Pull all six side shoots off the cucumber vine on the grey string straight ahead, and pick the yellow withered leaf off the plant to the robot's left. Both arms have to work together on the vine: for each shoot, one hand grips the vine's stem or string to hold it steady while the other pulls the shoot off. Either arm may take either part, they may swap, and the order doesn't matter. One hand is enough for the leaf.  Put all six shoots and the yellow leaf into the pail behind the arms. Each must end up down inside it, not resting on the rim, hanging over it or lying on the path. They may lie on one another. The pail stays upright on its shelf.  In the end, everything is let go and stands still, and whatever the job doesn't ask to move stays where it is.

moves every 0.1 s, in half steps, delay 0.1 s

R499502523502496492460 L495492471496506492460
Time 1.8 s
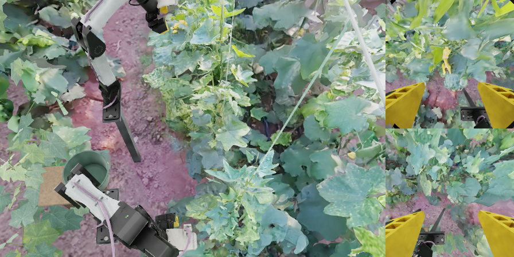C563 R484755288544589505505504400094 L470751500551586506507503400094

R498504546504494487460 L489484442495512484460
R496502566505490478460 L484474417493516477465
R500486578505488470475 L485458401491522468485
R504478579507488466484 L493452397490522465492
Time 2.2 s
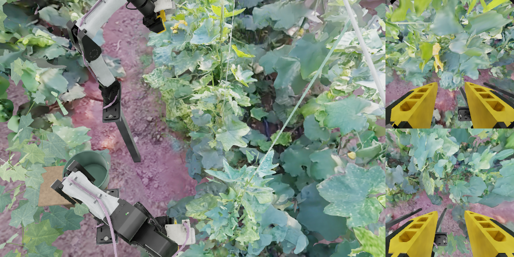C563 R482759296547588509508505400034 L467750491557582502502500400041

R507480576507488466500 L496458400488524467500
R510486575508488467500 L506460401487524469500
R510488575510490468500 L512458403485522468500
R510484573510490468500 L514456404485520468500
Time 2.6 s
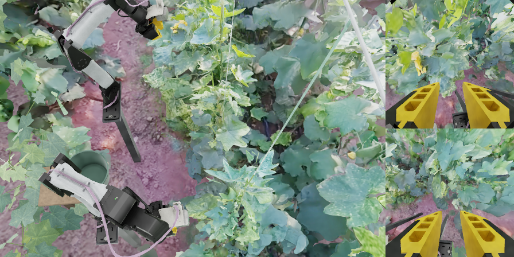C563 R481759307556581514515506401031 L466745477568573492490498401041

R510482575510490468500 L520454406483518467500
R510482575511490466500 L527450410483518469500
R509484572510490468500 L532448414483518469500
R509482572510490468500 L540446420483516469500
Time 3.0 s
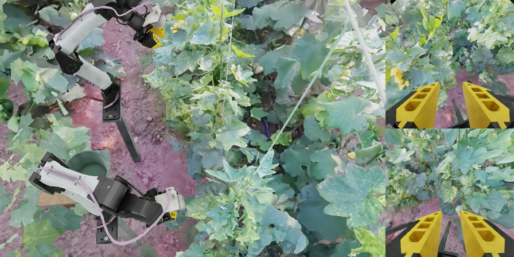C563 R480761319565574520521508403031 L469739462575563480478495403041

R509480570510490468500 L543446424483516469500
R510482568510490468500 L544442428483514467500
R508482566510492468500 L547440431486514466500
R509480564508494467500 L549438432486514466500
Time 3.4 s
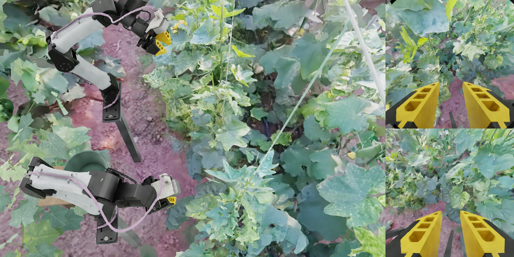C563 R479762331571565529530509405031 L475734449579551467467492406041

R510480562508496467500 L550436434486512466500
R512478561509498465500 L554434437486512466500
R513476557509500465500 L555436440486512466500
R514474555509500465500 L559438441488512467500
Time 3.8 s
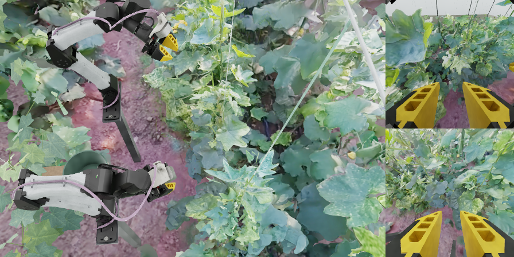C563 R478764343575555536539508408031 L481727438582538456456492411041

R514472555509500465500 L559438441488512467500
R514472555512500464500 L559434441488512467500
R512470554512502464500 L557432440486512464500
R512468554513502464500 L558430443486514464500
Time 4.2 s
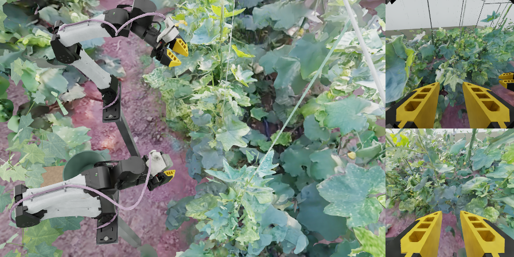C563 R477766354577546543546506411031 L490722427581526448447493415041

R512464554514502462500 L558426443486514464500
R514462549515502465500 L552426447486514464500
R513460531514506469500 L536430461489512469500
R515458526514506471500 L523422467488508471500
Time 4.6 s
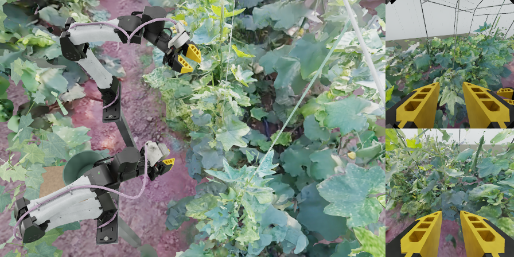C563 R477767364580537548550503414031 L500719419579515441441495419041

R514462523512506475500 L516420469490508474500
R509468524511504478500 L517426468491508476500
R508470521512502481500 L517440474493506481500
R507472517512502483500 L515452480494504486500
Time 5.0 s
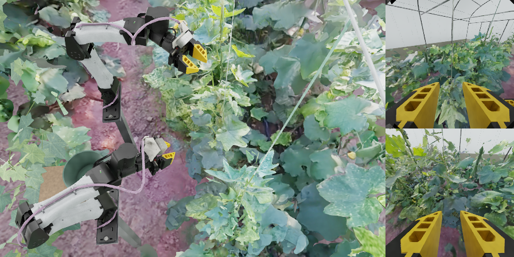C563 R477766369582530549551501414031 L504713415578507438438498421041

R506474513511502485500 L509456484494504487500
R505472512511502485500 L507456485494504487500
R504474514509502486500 L506456487495502488500
R504476514509502486500 L507458485495504488500
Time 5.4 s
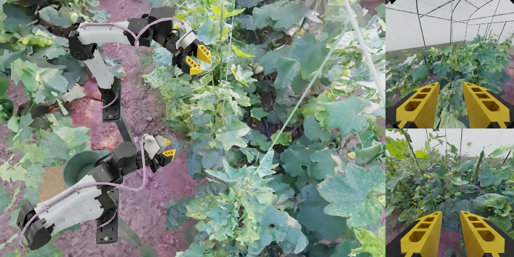C563 R477765371583526550552500414031 L506711413578505437437499422041

R505476512509502486500 L507460485495504488500
R505478506508502488500 L503466490495502490500
R503476503507504490500 L498468493495502490500
R502476501507502492500 L495468494494502492500
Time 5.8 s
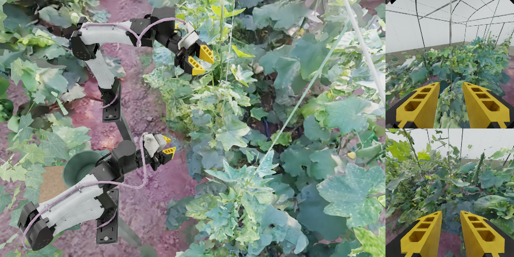C563 R477765372583524551552500415031 L508710412577504437437499423041

R502478501507502492500 L495468496496500492500
R503480499506502494500 L495470496496500492500
R503480499506502494500 L495470496496500492500
R503482499504502493500 L497478497495500494500
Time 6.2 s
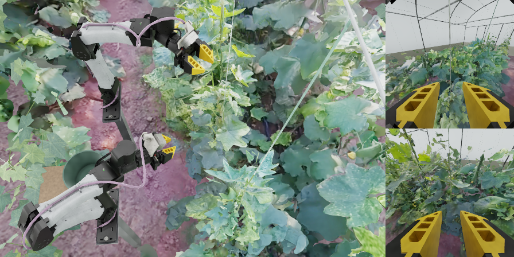C563 R477764373583522551552500415031 L507708411577502436436500423041

R503486499504502495500 L498486499
R501490498 L500492500
R500496500 L500496500
hold
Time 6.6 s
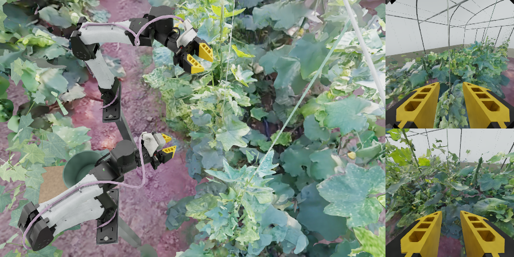C563 R478763372584519550551501414031 L507706411577500436436499423041

hold
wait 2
R508498507490492491500 L521502486502500501490
R521494513481486479500 L543500470502500501490
R530492518473480473500 L560504456502500501494
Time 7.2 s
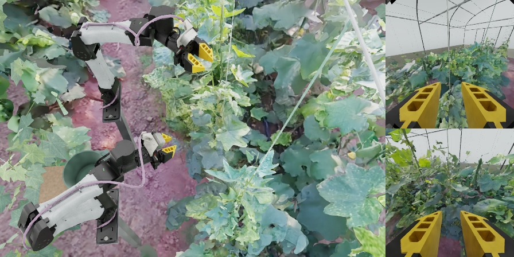C563 R479762373584517551552497415031 L509704409576499435435500424032

R534492524470476467500 L567512454
R531488527469472465500 L566514456
R528482530470468463500 L561506459
R528480530468468461500 L548504467
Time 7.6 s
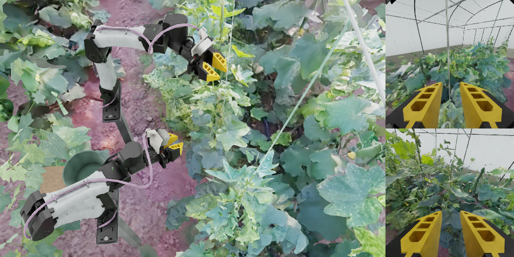C563 R485762375581514556558477422031 L520706400576500435435500424031

R528476532468468461500 L538506474
R528470532469468459500 L525510487
R528460532470466457500 L518512491
R530456531472466455500 L511514497
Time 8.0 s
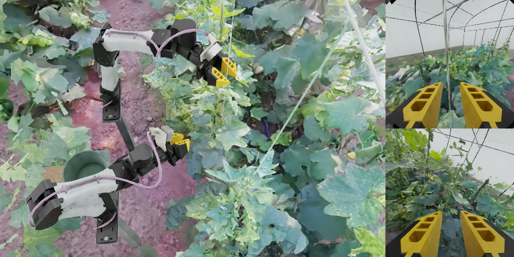C563 R490764378575513564563457435031 L525704396576498435435500424031

R530458531472468455500 L507516498
R528462530470468457500 L506516500503500505470
R528466530470468457500 L504518499503500505470
R529468528470468457500 L504518499503500505489
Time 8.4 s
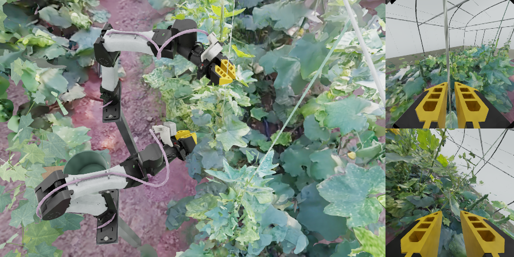C563 R495760382568509573561437451031 L525704396577498436436500423000

R529474526469468459500 L504518499
R528478526470470461500 L504518499
R522480522473472466500 L504518499
R517486518477476472500 L504516499
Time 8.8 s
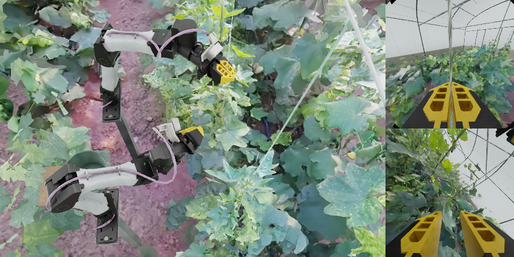C563 R500757385560508580552421468031 L525704396577498436436500423000

R511492512483482482500 L504516499
R512500510485486487500 L504516499
R514502509485486489500 L504516499
R518504508483486488500 L504516499
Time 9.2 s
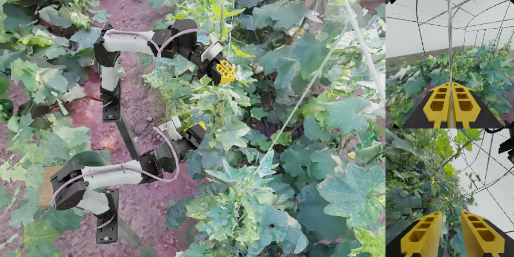C563 R502755387555507583545414477031 L525704396577498436436500423000

R521504507483486488500 L504516499
R515506505485488493500 L503516499
R510510503490490497500 L503516499
R506512502493494502500 L503514499
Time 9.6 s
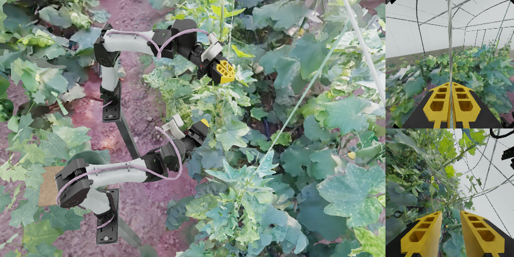C563 R504754388552508585539409484031 L525704396577498436436500423000

R506512500494494505500 L503514499
R507510498496496505500 L503514499
R507510498496496505500 L503514499
R507508498498498506500 L503514499
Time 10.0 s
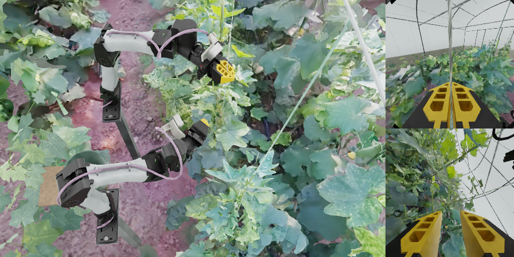C563 R504755388551509586540409486031 L525704396577498436436500423000

R502506501 L503514499
L503514499
L503514499
L503512499
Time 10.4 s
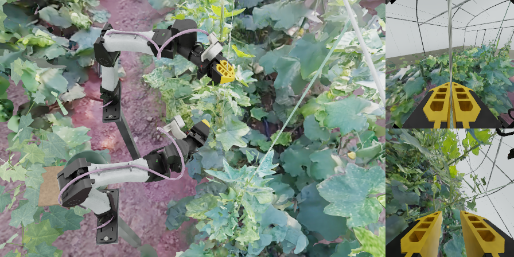C563 R504756388550511586542410487031 L525704396577498436436500423000

L503510499
L503510499
L503510499
L503510499
L503510499
L503510499
L503510499
L503510499
L503510499
L500510500503500503514
L497510501503500503514
L492506506499500502511
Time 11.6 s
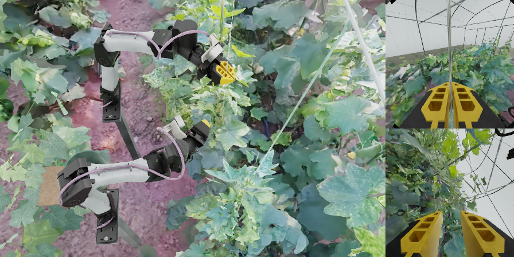C563 R504756388550511586542410487031 L526712396577507436436499423013

L481456513491500489500
L469414517486500477500
L467388519483498469500
L467382519483498469500
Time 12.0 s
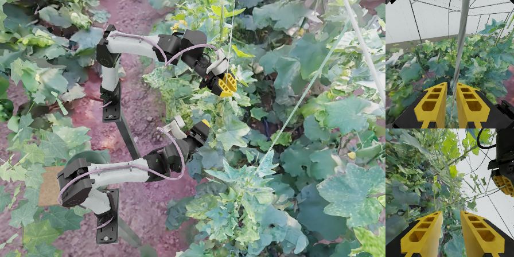C563 R504756388550511586542410487031 L527722395575517436435497424014

L467376519481498467500
L466368521482498465500
L467370519481498467500
L467368519481496467500
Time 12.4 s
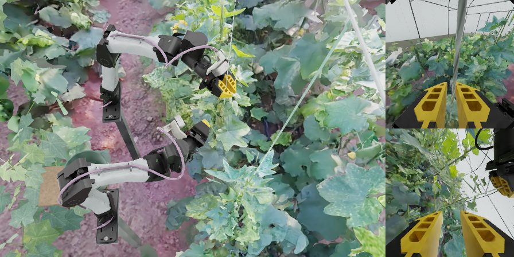C563 R504756388550511586542410487031 L527722395575517435435497424014

L469376517481498467500
L479392512483498469500
L491424508486498477500
L502462501492498487486
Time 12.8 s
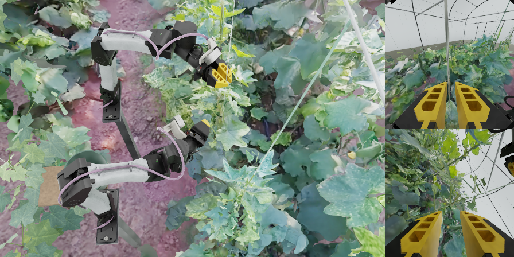C563 R504756388550510586542410487031 L522707398576503436436500424014

L509494497497500497486
L508508494
L508508494
L508508494
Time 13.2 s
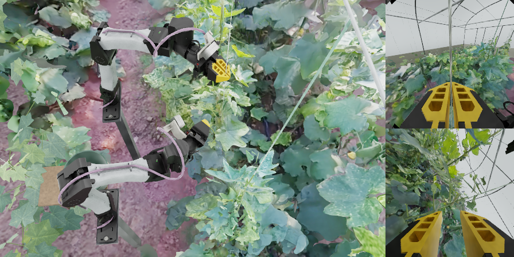C563 R504756388550510586542410487031 L522705398577500436436500423003

L508508494
L508508496
L508508496
L506506495
L503506497
L503508499
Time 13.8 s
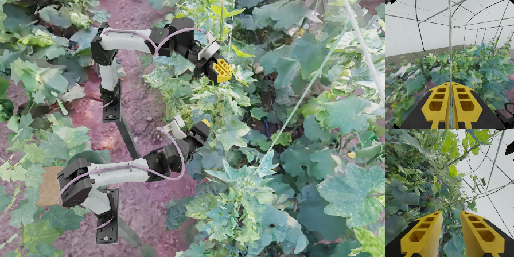C563 R504756388550510586542410487031 L523705398577500436436500423003

L503508499
L501508498
L503508499
L501506498
L501506498
L503506499
L501506498
L500506500
L500506500
R514498523501500498500 L501506498
R525496546501500496500 L500506500
R535498562 L500506500
R538508567502502501500 L501506498
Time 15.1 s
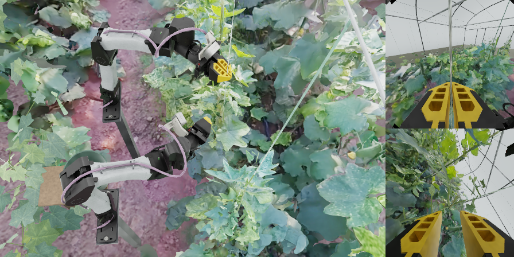C563 R507755393549509587540409487031 L523705398577500436436500423003

R539510561 L501506498
R540508559 L500506500
R533506548 L502506501
R526506538 L502506501
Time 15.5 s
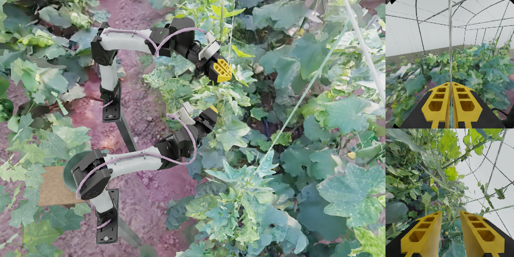C563 R512756403549509586540410486031 L523705398577500436436500423003

R516508522501502503469 L500506500
R509506511501502503469 L500506500
R506506506500502500488 L500506500
R510492503502504494500 L498506499
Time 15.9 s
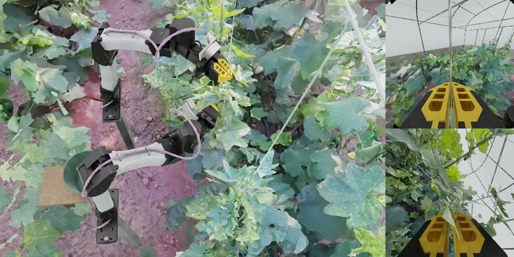C563 R513758405549511587543411487004 L523705398577499436436500423003

R510492503504504495500 L498506499
R510492503504504495500 L498506499
R510494503502504494497 L498506499
R508494502 L498506499
R501488503 L498506499
R494486505 L498506499
R482478509 L498506499
R469470511 L498506499
R446456506 L498506499
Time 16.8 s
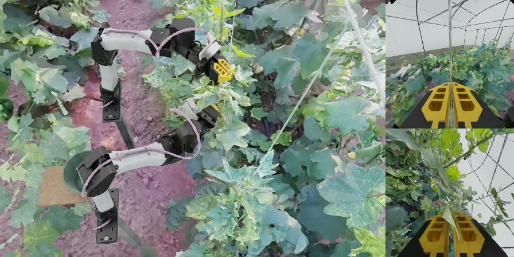C563 R513758406551512585543411487004 L524705398577499436436500423003

R422442500504498495497 L498506499
R401428494504494495497 L498506499
R400434485503494499497 L498506499
R432480483498496508497 L498506499
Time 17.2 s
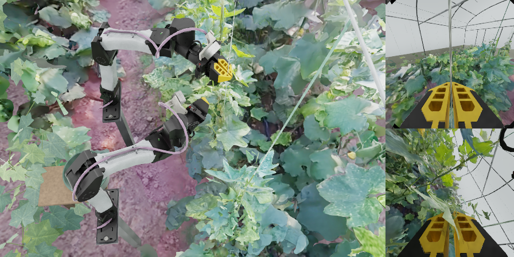C563 R502743406551503586535408482004 L524705398577499436436500423003

R464526488491498514497 L498506499
R485554495488498519497 L498504499
R489558496488498519497 L498504499
R488550498491496516497 L498504499
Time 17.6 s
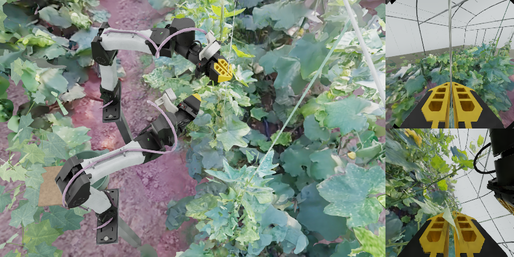C563 R499740405552502585534408482004 L524705398577499436436500423003

R488546498491496514497 L498504499
R487536500492496512497 L498504499
R490516499496496507497
R492502499
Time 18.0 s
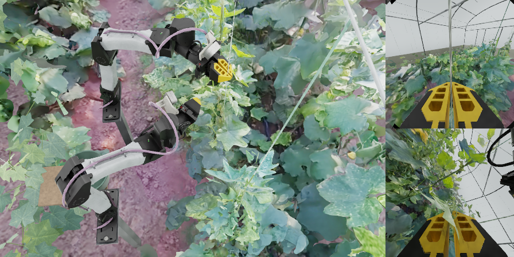C563 R499747405552509585541410485004 L524705398577499436436500423003

R492494499
R492492499
R494492500
R496496501
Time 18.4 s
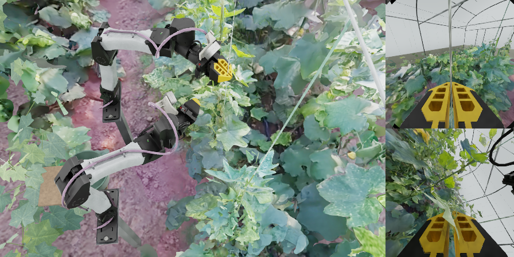C563 R498746405551509586541410486004 L523705398577499436436500423003

hold
hold
hold
hold
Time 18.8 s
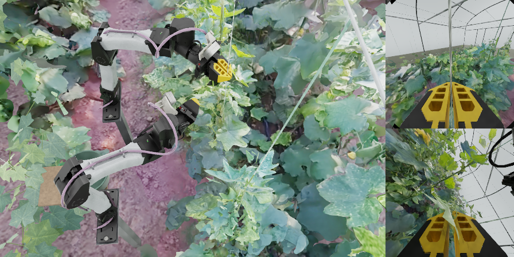C563 R497746405550510586541410486004 L523705398577499436436500423003

R478516495497502501497
R457536490494502505497
R441546487492502506497
R442546486489504509497
R445550482484506512497
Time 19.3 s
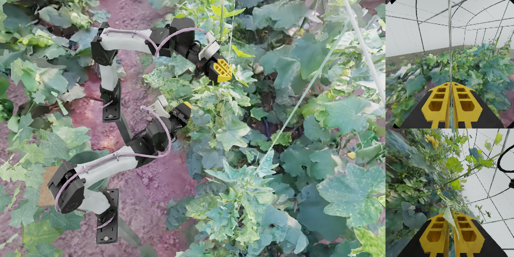C563 R487752404547513587544411490004 L523705398577499436436500423003

R449558482479508514497
R448568479476508517497
R448576477473508519497
R448578477473508519497
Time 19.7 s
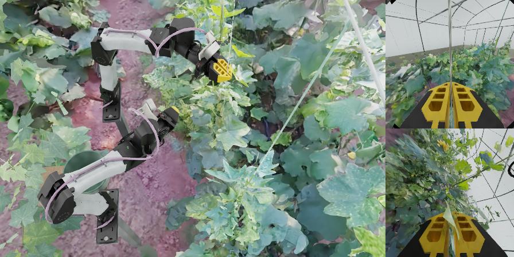C563 R476759402546523586550414496004 L523705398577499436436500423003

R447578477473508519497
R445578476473508519497
R447576477473508519497
R447576475472510521497
